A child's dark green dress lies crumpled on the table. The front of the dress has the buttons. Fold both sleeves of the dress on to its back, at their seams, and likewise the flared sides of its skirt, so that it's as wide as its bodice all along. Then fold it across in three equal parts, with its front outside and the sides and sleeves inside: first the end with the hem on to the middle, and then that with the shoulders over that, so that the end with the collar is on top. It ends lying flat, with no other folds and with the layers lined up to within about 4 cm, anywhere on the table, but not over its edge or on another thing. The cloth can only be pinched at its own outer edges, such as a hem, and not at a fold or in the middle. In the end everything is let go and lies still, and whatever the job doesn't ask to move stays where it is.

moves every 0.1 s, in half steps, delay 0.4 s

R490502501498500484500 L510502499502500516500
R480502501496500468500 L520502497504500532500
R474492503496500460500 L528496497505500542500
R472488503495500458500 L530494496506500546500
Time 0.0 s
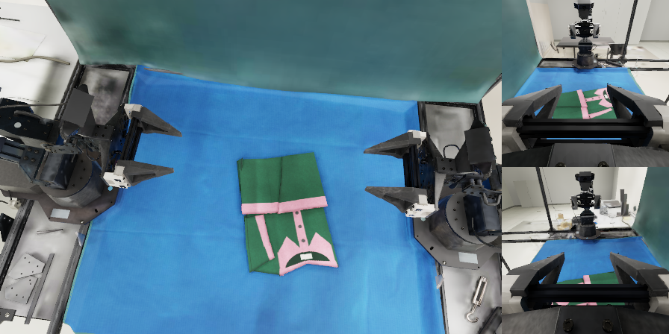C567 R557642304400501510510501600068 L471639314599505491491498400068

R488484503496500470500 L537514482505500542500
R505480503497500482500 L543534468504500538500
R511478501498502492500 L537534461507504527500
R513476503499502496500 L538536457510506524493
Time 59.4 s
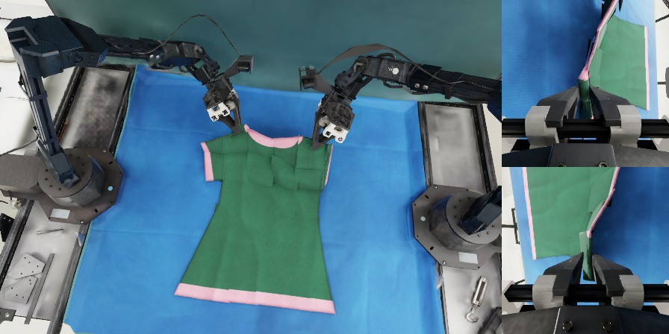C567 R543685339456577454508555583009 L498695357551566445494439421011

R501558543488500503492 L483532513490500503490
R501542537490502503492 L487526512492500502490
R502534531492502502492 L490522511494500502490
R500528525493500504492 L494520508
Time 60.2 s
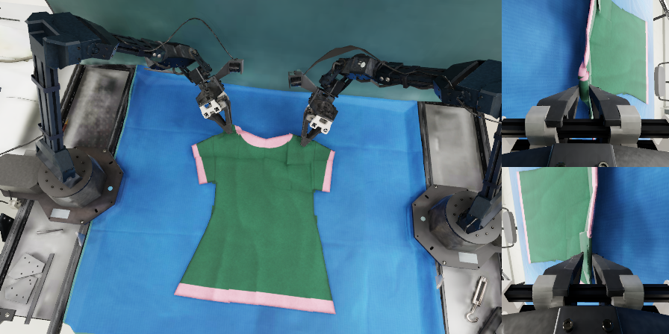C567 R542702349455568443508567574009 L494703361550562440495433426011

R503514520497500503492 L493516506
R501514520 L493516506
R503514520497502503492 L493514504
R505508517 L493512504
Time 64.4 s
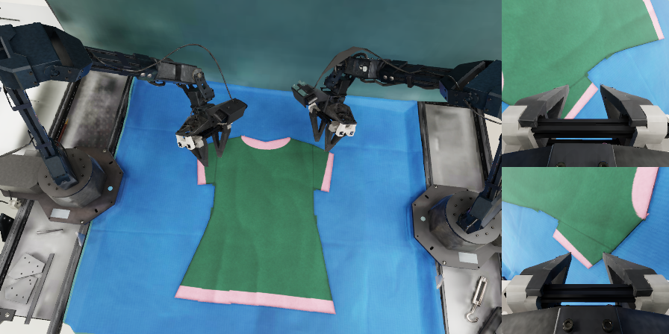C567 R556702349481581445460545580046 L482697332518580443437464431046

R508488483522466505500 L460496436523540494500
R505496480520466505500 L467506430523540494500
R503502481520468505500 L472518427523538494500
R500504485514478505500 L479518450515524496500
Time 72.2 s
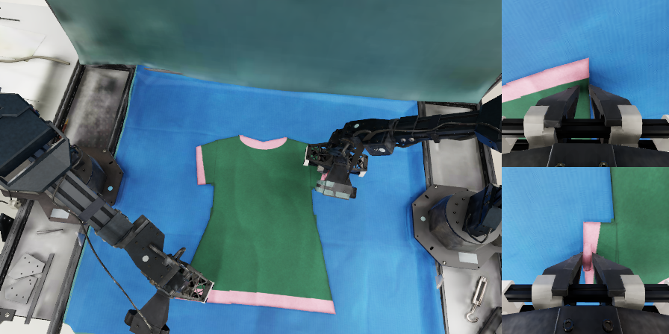C567 R559712335499600497402500519011 L467714262503600501407503538010

R515510494497504495491 L494506502
R513510495497504495491 L497506503
R515510494497504495491 L497506503
R515510494497504495491 L494506502
R515510494497504495491 L494506502
R515510494497504495491 L495508503
R515510494497504495491 L494506502
R515510494497504495491 L494508502
R513510495 L495508503
R515512494497504495491 L497506503
R511488495500502484491 L501484502493496514490
R505464497503500472491 L504462501487492528490
R495444497505496465491 L510442499483488538490
R484434502505496465491 L520432499483484538490
R476432504503494464491 L528430497487482538490
R469434506503494464491 L533430493492482539490
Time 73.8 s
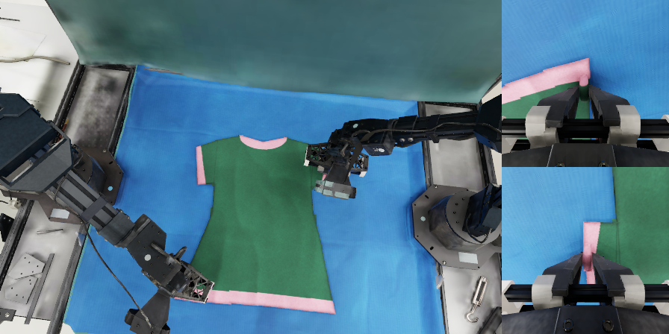C567 R560710335507600497402508520010 L466712262496600498408497538010

R458446507501496463491 L545442490498484540490
R450458507498496461491 L553454490500486541490
R444476508496496460491 L557474489504486540490
R444490508496496460491 L560486491504486540490
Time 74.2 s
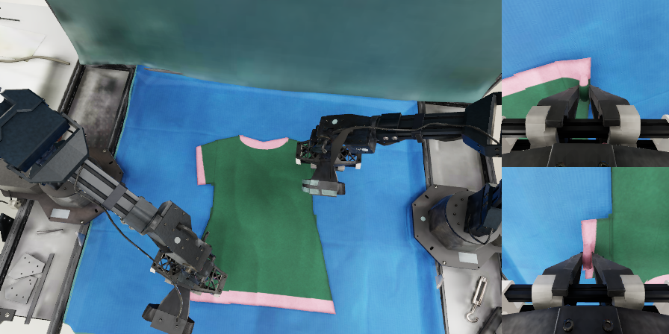C567 R555699335528596500405528516010 L471701262473596490407477529010

R446508508494494460491 L558506491508486539490
R448520507494494462491 L556516494508486539490
R460536506492494463491 L544532495512486538490
R472548505492494463491 L532544496512486536491
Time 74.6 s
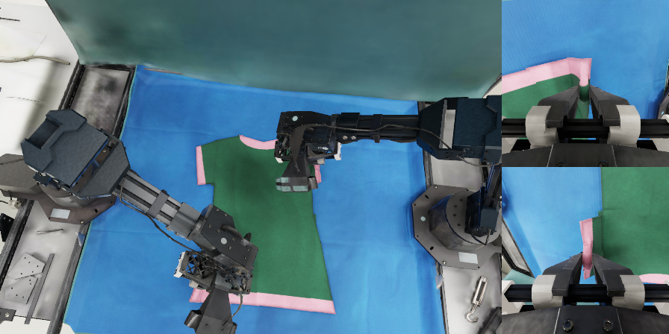C567 R546696336551586499415551512010 L480698260451586490414453520010

R484530502494496477538 L518526499506492523538
R492508500497498490538 L511504501500496508538
R496494501499500498529 L509492502498498501529
R496486501501500502509 L506484500498500499510
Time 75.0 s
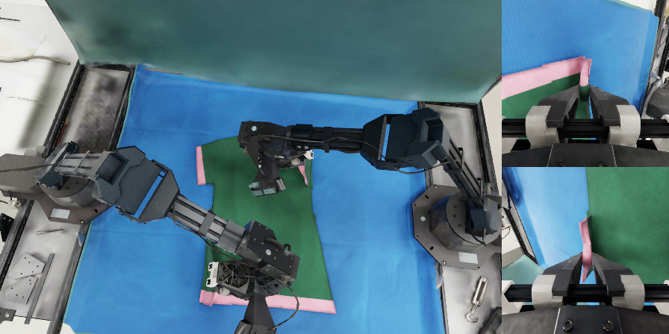C567 R538704337570571498429570507010 L488706258432573492427432507010

R498486501 L506482500
R498486501 L506482500
R498486501 L506484500
R498486501 L506486500
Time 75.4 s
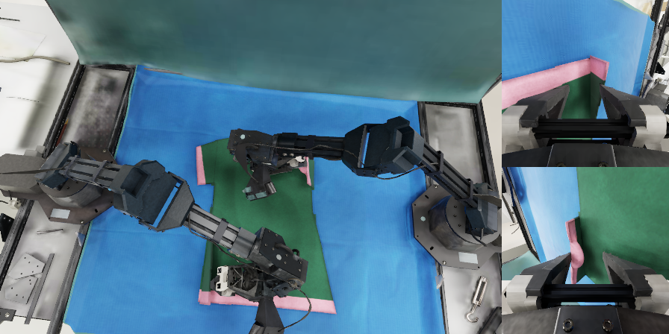C567 R537707337574568497433574506047 L488709258428569492430429505046

R482456494500498506500 L520456507498498494500
R466424490498498509500 L533426514499498490500
R488434470498494523500 L507434533502496477500
R520462451497492534500 L476460552505494465500
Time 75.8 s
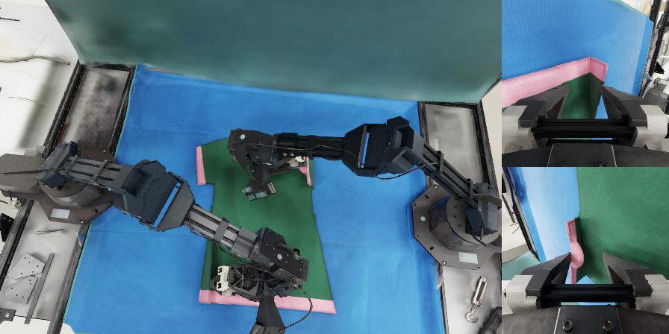C567 R537706337574568497433574506047 L489708258428569492430429506046

R528486457497492530500 L469484541506496469500
R537496453496494530500 L460496546508498469500
R546504449495494535500 L448502553510498466500
R537502459497496528500 L457502542507498471500
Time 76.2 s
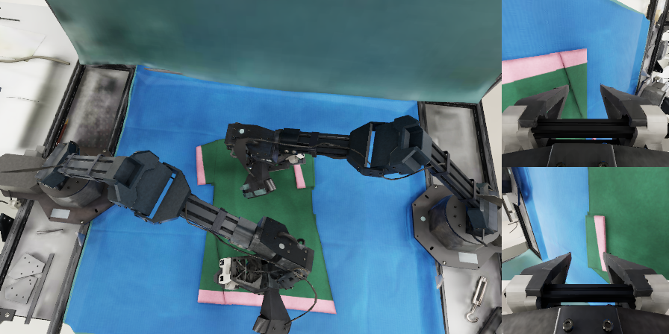C567 R536697333566575498425566502047 L490698263437577490422437503046

R537502453497494530500 L454500545507498471500
R546504447497494534500 L448504553510496466500
R538504455497496528500 L458504544507498473500
R539506452495496528500 L454506545509498471500
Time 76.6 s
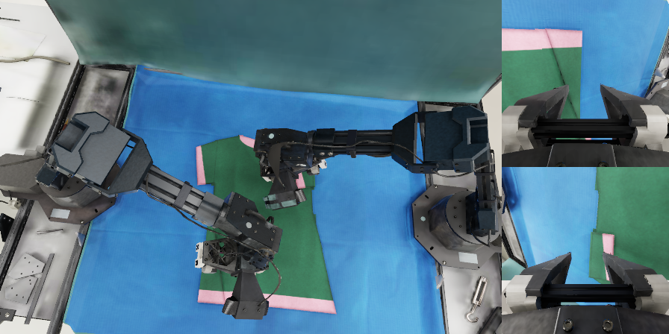C567 R542695326550587499414550496047 L484696271453588492412453499046

R548510448494494533500 L446508554510496468500
R538508457496496526500 L457508542509496473500
R531512446497496521500 L463514549508498477500
R530518432495496520500 L465520563509498479500
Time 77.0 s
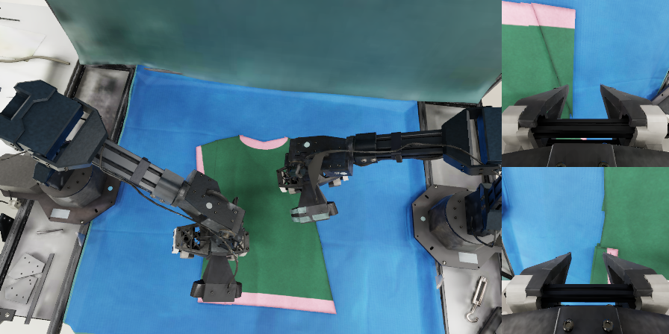C567 R549695318534594499406533491047 L477695278470595494405470496046

R524518440496496516500 L470520558508498483500
R512522435496500509500 L484526566506498490496
R505528431499502504500 L493532574505500497500
R501530417 L498536585506500498500
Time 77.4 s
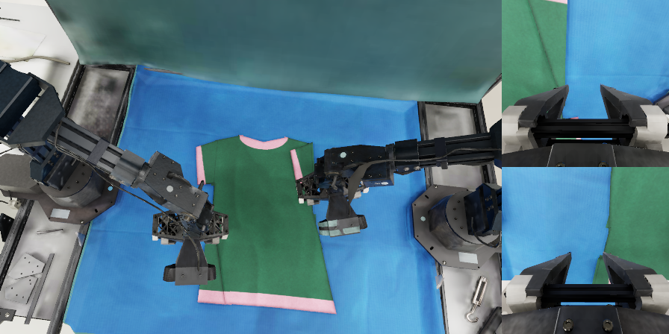C567 R554694309517599499402516486047 L470694286488599497401487493046

R502526437498502501500 L496530565
R503528439498502501493 L496530563504498501500
R504532435498504501493 L495532567504500499500
R501536419 L494536580
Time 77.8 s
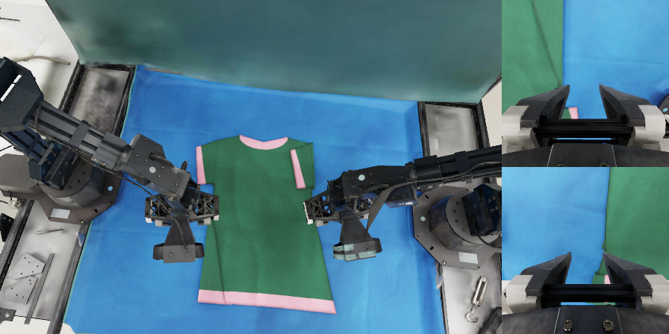C567 R555696297510599498402509484047 L469696298494600498400494492043

R504534437 L494532564504500501500
R503534439499502498500 L494532564504500501493
R497532433500502500500 L493534568504500499493
R496534422501502502500 L494536578
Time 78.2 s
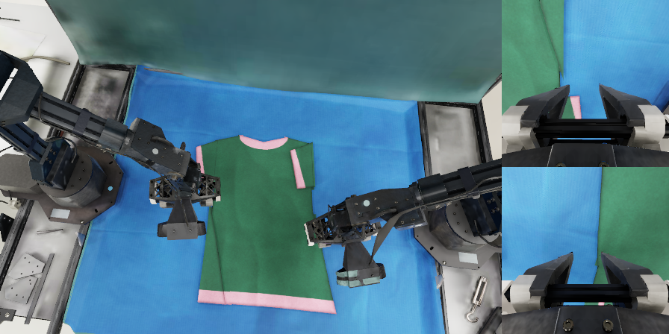C567 R554697285507600497401506484041 L470699309497600499400497491043

R498530436 L492534562
R495526448500502500494 L490532550503500503500
R493524456500502500494 L488534542
R493524458 L488532540501502504500
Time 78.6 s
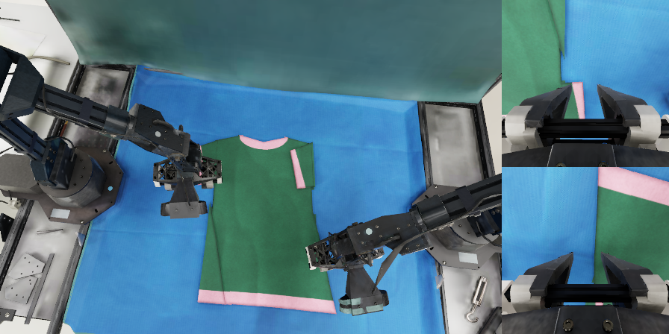C567 R555700274505600497402505483041 L471701320501600500400501491037

R495524464500504500500 L486532535
R496524470 L487530528
R496522476 L487530520502500506500
R497520480 L488528518
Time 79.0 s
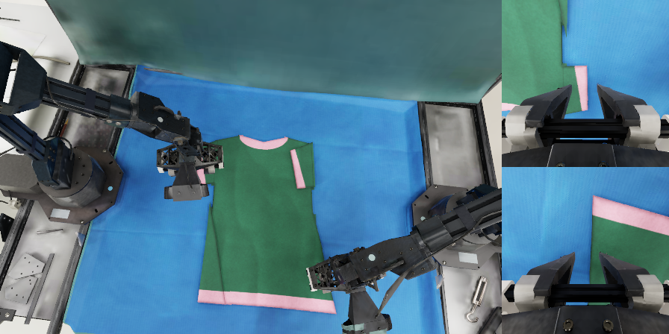C567 R554702266504600497402503482035 L472703328503600501400503491037

R495518483 L488526516
R497520482500502500500 L486526516502500506500
R497520482 L486526518500500506500
R496520486 L485526512500502508500
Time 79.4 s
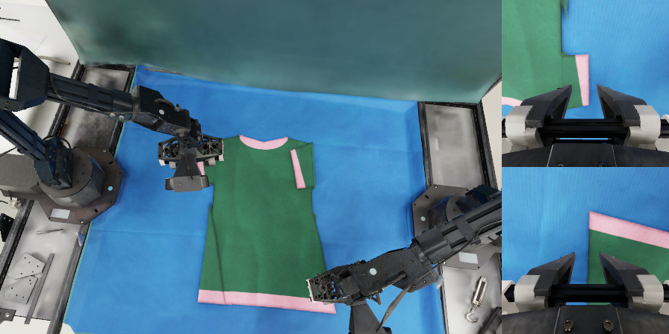C567 R554703261503600497402502482035 L472704333504600501401504490037

R498518492 L487524505500502508500
R497518497 L487524499500502506500
R498518499 L487522499500502506500
R497516497 L487522499500500506500
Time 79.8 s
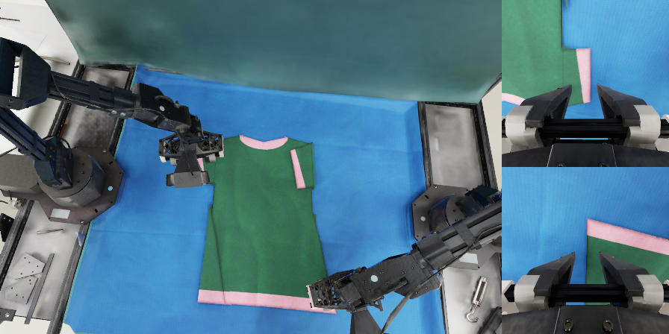C567 R554704259502600497402501481035 L472704335504600501401505490037

R498516499 L487522499500500508500
R499512498 L490516501
R499506498 L492510500
L494506500
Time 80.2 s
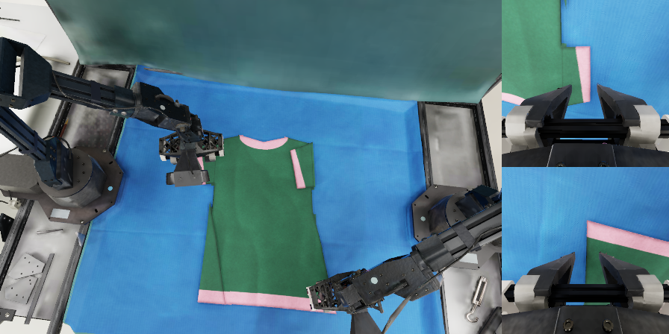C567 R554704258502600497402501482035 L472705335504600501401504490037

hold
hold
hold
hold
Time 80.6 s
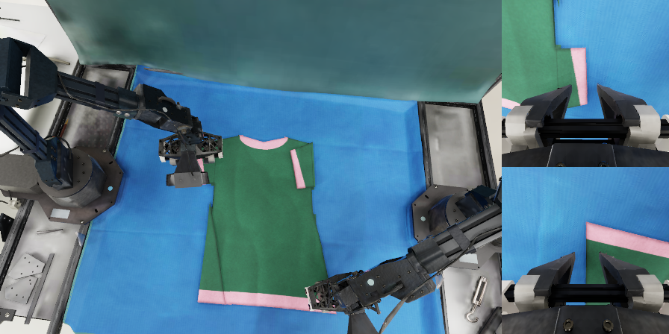C567 R554706258503600497402502483035 L470707335501600501400501491037

R498512499500498500500 L502512501500498500500
R496522499500496500500 L503522503
R496526499500494500500 L505524503500496500500
R498524501500494500500 L503520503
R501520502 L503516503
R502518501 L501516502
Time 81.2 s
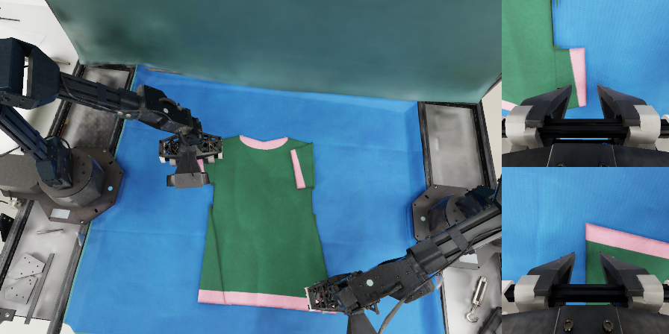C567 R553707258503600497401502483035 L470709336501600501401501490037

R505518503 L501516502
R505520505 L501516502
R507520504 L501514502
R508514506501496498465 L501508502499498498463
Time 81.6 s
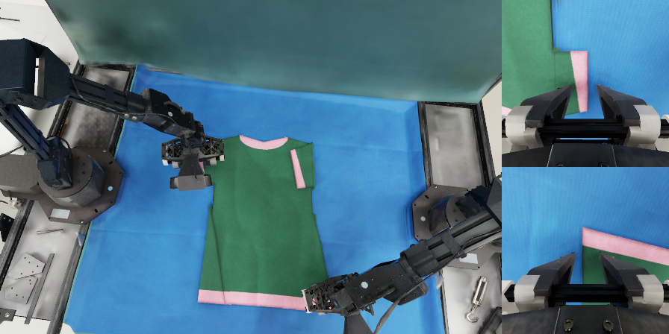C567 R552710257502600497402501481035 L471712336501600501401501489037

R510510508501496496465 L499506502499498498463
R513510509503498495478 L496506501501498502477
R512510507503498495478 L497506497501500502490
R512510507503498495480 L498506499501500502490
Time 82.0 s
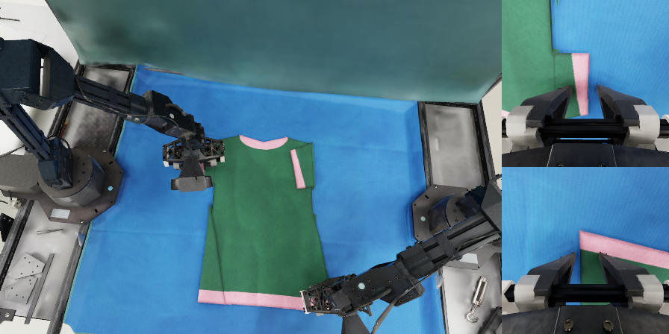C567 R551712257501600496402500481024 L472714336503600502401503489023

R508510508501498498490 L498506499501500502490
R506508507501498498491 L498506499
R508508508501500498491 L497506497
R506508507 L498506499
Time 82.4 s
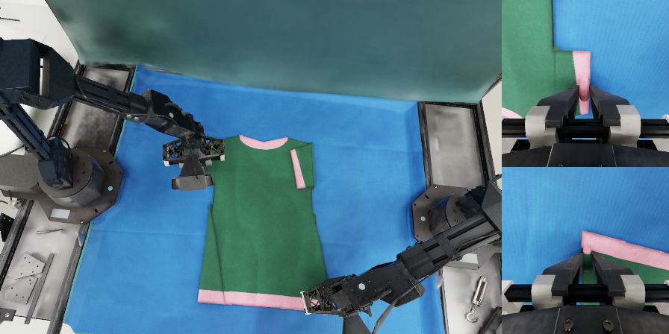C567 R552712257502600497402501480010 L472714337502600502401503487010

R506508507 L498506499
R506508507 L497506497
R506508507 L497506497
R506508507 L498506499
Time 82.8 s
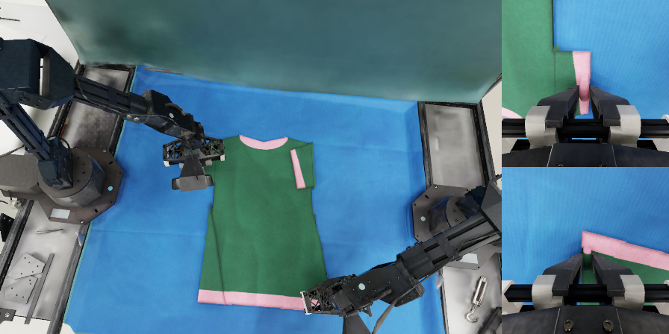C567 R552712257502600497402501480010 L472714337502600502401503487010

R506508507 L498506499
R506508507 L497506497
R506508507 L497506497
R508508508 L497506497
R506508507 L498506499
R508508508 L497506497
R508508508 L498506499
R508508508 L498506499
R502484508492502486491 L501484498504504514490
R498462509483506474491 L505462497507504525490
R491442506477512467491 L512442499509506533490
R481432507476516465491 L525430500511508532490
R472430505480518464491 L533428500509508535490
R467432507484518461491 L541428498506510538490
R456444505490516461491 L551442499504508538490
R448456507491514459491 L558454499502508539490
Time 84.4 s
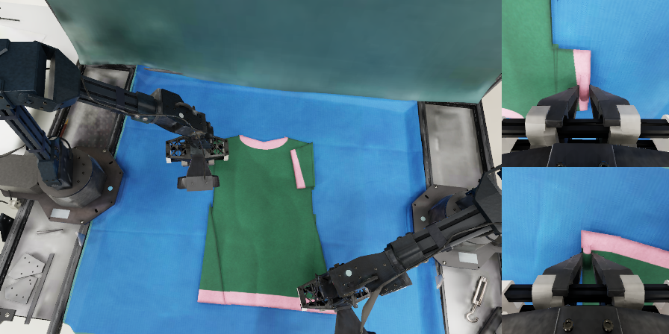C567 R551706257516598487403514482010 L471708337487599505402487488010

R444476506495514458491 L563474496500508541490
R442488509497514457491 L565486495500508541490
R444506508500514459491 L563504496498510540490
R446516508500514461491 L561516496498510540490
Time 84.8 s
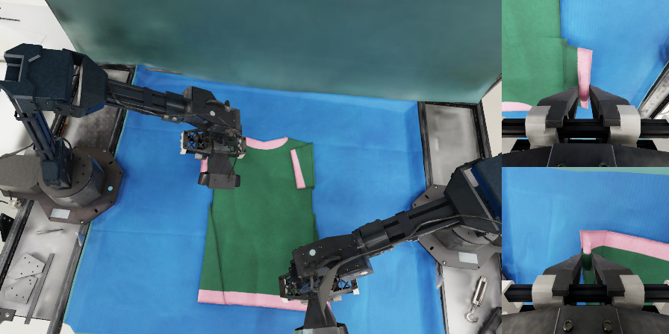C567 R544697257539589477408538490010 L479699337461591510408461491010

R458534507502514460491 L548532496496510538490
R469544506504514460491 L536544497496508538490
R481526507502508475538 L524524496496506524538
R489504507499504490538 L514502496498504509538
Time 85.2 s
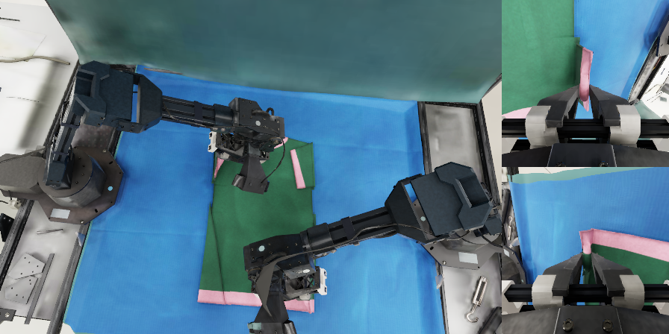C567 R534699257558577473420560499010 L489701337438578511422438494010

R494492508498502499529 L512488497498504499529
R494484508498502501509 L510484497497504497510
R496482507 L510482497
R496482507 L510482497
